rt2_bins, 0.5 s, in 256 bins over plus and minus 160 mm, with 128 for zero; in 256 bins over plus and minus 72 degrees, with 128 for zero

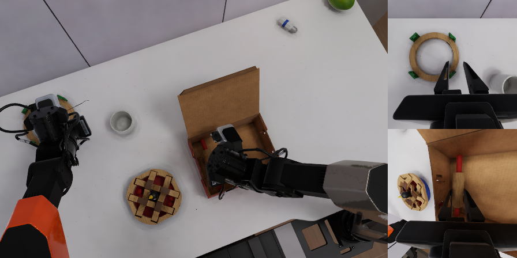R 267 -37 33, 40 31 -86, -2 -94 -34, 24. L 506 263 42, 67 -1 -74, -2 -100 0, 32. Camera 171 51 843, 24 -9 -97, -36 -93 0

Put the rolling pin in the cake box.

0 128 132 126 128 128 129 157 128 128 128 128 128 128 172
